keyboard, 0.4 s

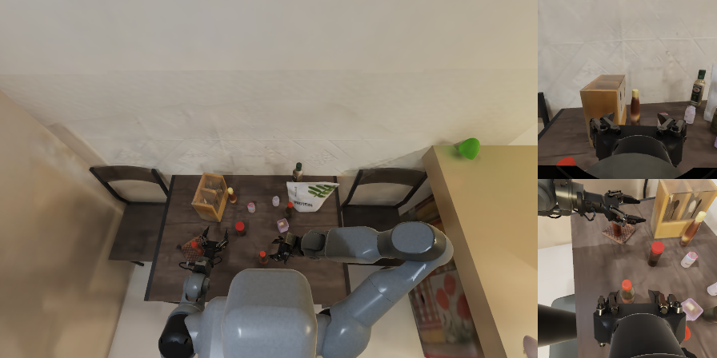R -12 1167 277, -52 85 14, 26 1 97, 60. L -269 1191 385, 13 29 95, 99 1 -14, 89. Camera 1394, -2 88 48, 100 2 0

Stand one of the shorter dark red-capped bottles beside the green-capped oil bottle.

R> a6 f9 s5 q1
